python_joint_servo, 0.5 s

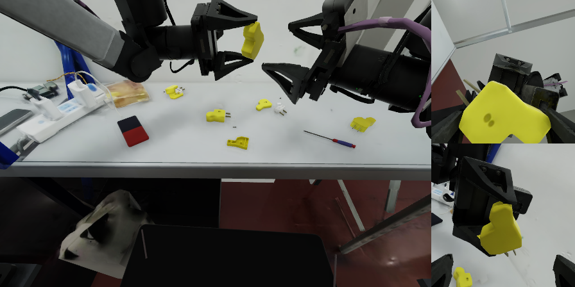R joints 37 93 31 66 -17 -29, 317 -96 231, 59 81 6, 68 -53 50, 80. L joints -37 126 79 54 60 -83, 347 -40 233, -12 -99 6, -22 9 97, 65. Camera -6 4 338, 69 3 -72, 3 -100 -2
right.servo_j([0.653, 1.624, 0.542, 1.147, -0.290, -0.507])
right.gripper.move(0.080)
left.servo_j([-0.642, 2.199, 1.373, 0.945, 1.052, -1.446])
left.gripper.move(0.065)

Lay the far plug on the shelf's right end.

right.servo_j([0.681, 1.722, 0.661, 1.109, -0.253, -0.507])
right.gripper.move(0.081)
left.gripper.move(0.054)
